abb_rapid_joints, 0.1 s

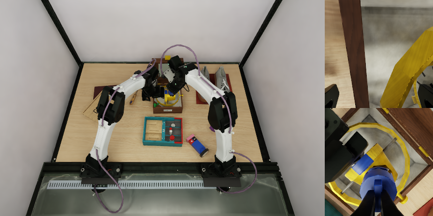R joints 29 119 108 -59 -2 -18, 420 -67 149, 28 20 -94, 72 -69 7, 7. L joints -28 134 109 -52 14 -32, 426 28 44, 9 -32 -94, 0 -95 32, 89. Camera -179 -1 961, 50 -1 -86, 0 -100 1
T_ROB_R: MoveAbsJ [28.5,119.1,107.8,-59.1,-2.4,-17.7], vmax, fine, tool0;
T_ROB_R: g_MoveTo 7.3;
T_ROB_L: MoveAbsJ [-27.9,134.4,109.5,-51.6,14.1,-31.5], vmax, fine, tool0;
T_ROB_L: g_MoveTo 88.7;

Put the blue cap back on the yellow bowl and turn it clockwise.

T_ROB_R: MoveAbsJ [28.3,122.6,113.9,-65.2,-2.9,-17.5], vmax, fine, tool0;
T_ROB_R: g_MoveTo 0.0;
T_ROB_L: MoveAbsJ [-27.6,134.4,109.6,-51.7,14.0,-30.8], vmax, fine, tool0;
T_ROB_L: g_MoveTo 89.0;
